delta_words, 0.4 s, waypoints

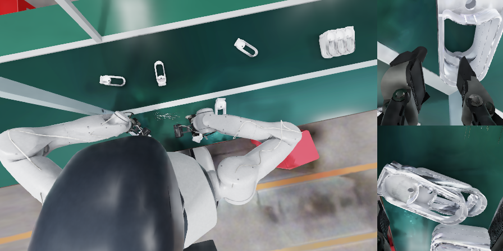R 19 919 49, -26 97 -5, -21 0 98, 108. L -330 976 53, 0 100 0, -59 0 -81, 29. Camera 1069, 0 100 6, 100 0 0

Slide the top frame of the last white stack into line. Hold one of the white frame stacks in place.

R right 17 down 9 away 6 tipaway 2 ccw 16 tipright 4 close 73 L right 0 tipaway 0 close 1
